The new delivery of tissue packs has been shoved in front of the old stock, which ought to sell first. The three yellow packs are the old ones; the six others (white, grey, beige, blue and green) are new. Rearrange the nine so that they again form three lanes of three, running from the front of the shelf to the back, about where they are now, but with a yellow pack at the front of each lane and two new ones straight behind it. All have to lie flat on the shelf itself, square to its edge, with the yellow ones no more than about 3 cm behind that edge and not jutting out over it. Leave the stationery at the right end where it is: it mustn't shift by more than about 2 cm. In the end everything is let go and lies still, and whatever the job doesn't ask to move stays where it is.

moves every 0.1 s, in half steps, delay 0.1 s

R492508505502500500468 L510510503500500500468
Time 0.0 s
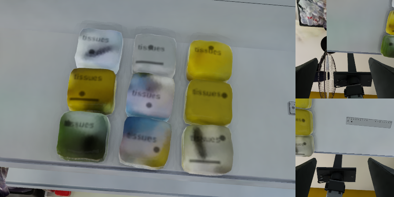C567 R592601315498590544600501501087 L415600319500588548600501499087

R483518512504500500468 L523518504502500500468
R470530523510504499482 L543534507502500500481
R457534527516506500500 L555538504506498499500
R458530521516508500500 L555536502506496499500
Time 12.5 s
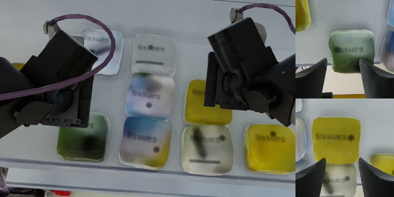C567 R546650318503586551600500494055 L470650305505590543600498491055

R488510517506508497500 L513510488500494504500
R490510517506508499500 L511508491
R492510517504508498500 L509508491500496504500
R490512515504508498500 L509510491
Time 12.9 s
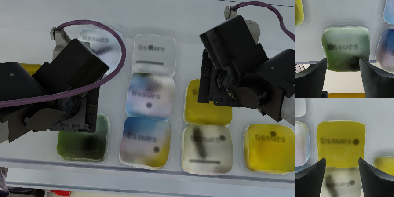C567 R544651320504585552600500493055 L473652304504591542600499492055

R490512515504508498500 L511510491
R493512513504506498500 L507506493
R497508512504506498500 L504504496
R499506510504506498500
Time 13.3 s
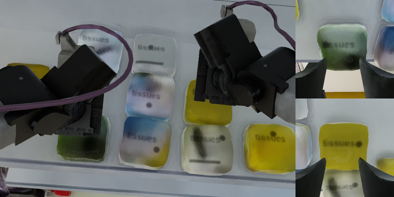C567 R543652321504585552600500492055 L474652302504591541600499493055

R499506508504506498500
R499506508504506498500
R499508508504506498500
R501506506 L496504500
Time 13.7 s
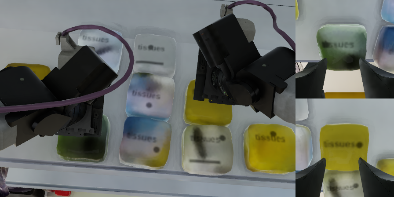C567 R543652321505585553600500491055 L474652302503591542600499493055

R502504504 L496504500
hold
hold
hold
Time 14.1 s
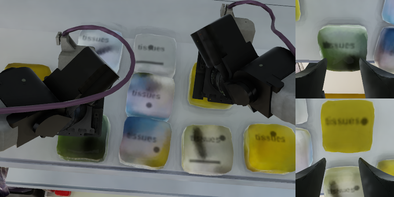C567 R543652322506584554599499489055 L474652303502590543600500494055

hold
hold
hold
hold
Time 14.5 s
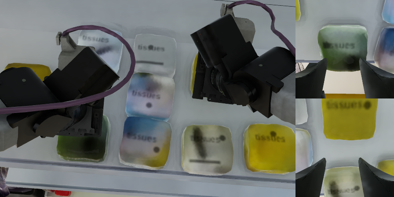C567 R543652322506584554599499489055 L474653302502590543600501494055

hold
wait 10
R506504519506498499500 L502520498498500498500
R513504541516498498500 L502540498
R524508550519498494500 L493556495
